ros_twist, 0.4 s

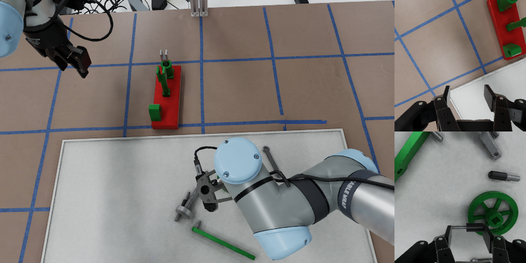R 334 -104 53, 6 -16 -99, 96 27 1, 52. L 599 304 237, 0 0 -100, -42 -91 0, 57. Camera 176 -4 792, 41 2 -91, -2 -100 -4

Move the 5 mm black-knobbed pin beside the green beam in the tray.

right_twist: {linear: {x: -0.034, y: 0.009, z: -0.011}, angular: {x: 0.00, y: 0.01, z: 0.68}}
right_gripper: {position: 0.012}
left_twist: {linear: {x: 0.000, y: 0.000, z: 0.000}, angular: {x: 0.00, y: 0.00, z: 0.00}}
left_gripper: {position: 0.057}
